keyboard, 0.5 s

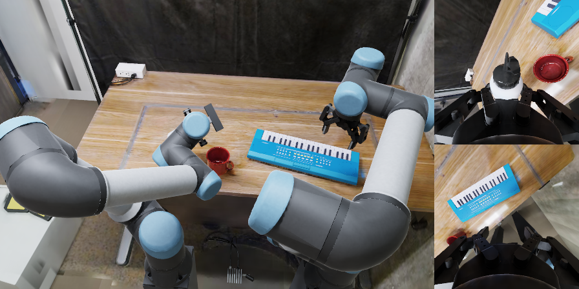R 379 769 738, -1 100 -2, 68 -1 -73, 85. L -79 864 881, -8 72 69, 45 64 -62, 57. Camera 1060, 0 73 68, 100 0 0

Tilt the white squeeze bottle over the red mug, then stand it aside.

L> d14 f17 s11 i3 j27 x40
